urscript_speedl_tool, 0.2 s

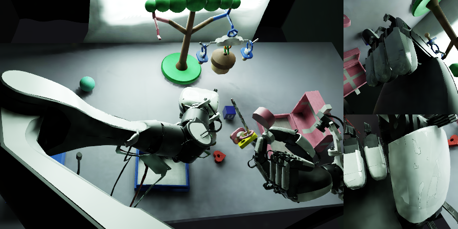R 242 488 288, -69 -20 70, 72 -25 64, 9, tips 16 89 75, 15 53 79, 21 74 13, 40 72 5, 56 71 -7. L 163 652 396, 57 82 -2, 5 -1 100, 53, tips 24 -109 81, 26 -31 83, 20 -73 15, 36 -72 4, 53 -71 -8. Camera 702, 9 83 55, 99 -11 0

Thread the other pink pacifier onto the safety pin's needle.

speedl(in_tool([0.000, 0.000, 0.000, 0.00, 0.00, 0.00]), a=5) # right
rq_move(255) # right
set_thumb([0.000, 0.000, 0.000]) # right
set_index([0.000, 0.000, 0.000]) # right
set_middle([0.000, 0.000, 0.000]) # right
set_ring([0.000, 0.000, 0.000]) # right
set_little([0.000, 0.000, 0.000]) # right
speedl(in_tool([0.038, 0.005, 0.084, -0.02, 0.00, 0.03]), a=5) # left
rq_move(97) # left
set_thumb([0.000, 0.000, 0.000]) # left
set_index([0.000, 0.000, 0.000]) # left
set_middle([0.000, 0.000, 0.000]) # left
set_ring([0.000, 0.000, 0.000]) # left
set_little([0.000, 0.000, 0.000]) # left
